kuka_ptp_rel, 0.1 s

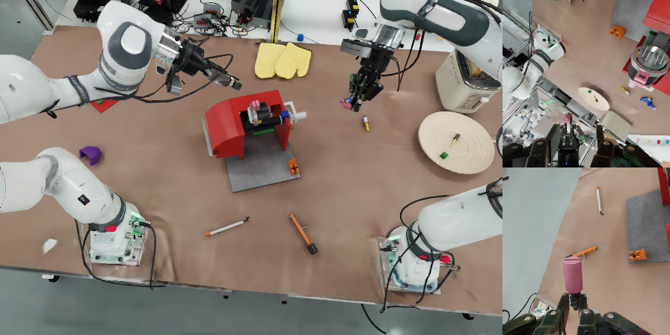R joints 15 -5 8 -112 28 77 -84, 313 -243 374, -61 21 -77, 78 35 -52, 12. L joints -39 -34 -2 -144 -65 132 -129, 302 113 452, -2 -85 -53, 79 32 -53, 40. Camera -283 28 1110, 44 3 -90, 9 -100 1

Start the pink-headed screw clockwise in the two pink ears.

R: PTP_REL {A1 0.62, A2 0.98, A3 0.63, A4 1.19, A5 0.45, A6 0.46, A7 1.23}
R: GRIP(0.2)
L: PTP_REL {A1 0.06, A2 -0.05, A3 -0.06, A4 -0.05, A5 0.04, A6 0.04, A7 -0.05}
